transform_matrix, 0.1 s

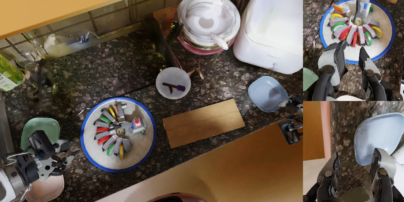R 290 -517 61, 39 14 -91, 89 19 41, 55. L 400 180 130, 26 -83 -50, -95 -30 0, 18. Camera 238 -5 812, 31 -12 -94, -35 -94 0
right matrix: -0.229 0.892 0.389 0.290 0.972 0.189 0.139 -0.517 0.051 0.410 -0.910 0.061; gripper: 0.055
left matrix: 0.155 -0.953 0.260 0.400 -0.474 -0.303 -0.827 0.180 0.867 0.005 -0.499 0.130; gripper: 0.018

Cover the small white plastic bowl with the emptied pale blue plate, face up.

right matrix: -0.236 0.887 0.397 0.287 0.971 0.206 0.119 -0.523 0.024 0.414 -0.910 0.060; gripper: 0.056
left matrix: 0.154 -0.953 0.262 0.400 -0.474 -0.303 -0.827 0.180 0.867 0.003 -0.498 0.130
